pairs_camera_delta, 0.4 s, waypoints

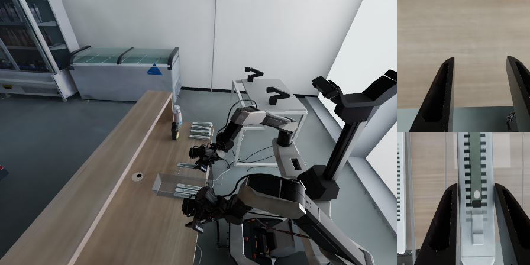R -17 183 975, -62 45 65, 18 -72 67, 22. L -44 356 721, -70 47 53, 17 -62 77, 33. Camera 864, 0 -78 -62

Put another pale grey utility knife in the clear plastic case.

R: position x=-5 y=+41 z=-38 rotation rx=+1.1 ry=-0.4 rz=-0.3 grip=-22 | L: position x=+0 y=+0 z=+0 grip=+1
